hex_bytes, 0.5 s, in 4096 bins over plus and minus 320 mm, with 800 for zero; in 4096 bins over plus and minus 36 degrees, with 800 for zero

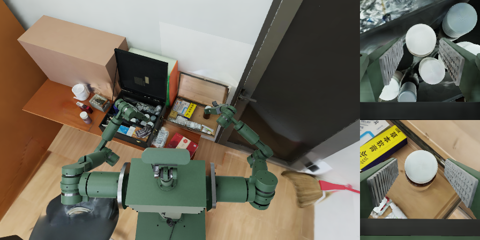R 231 1269 791, -22 82 53, 92 -1 39, 61. L -231 1295 732, 26 93 28, 73 0 -68, 48. Camera 1395, 1 88 48, 100 -2 0

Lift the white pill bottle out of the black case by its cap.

8357FE78A8008008004358067FB844800800800697
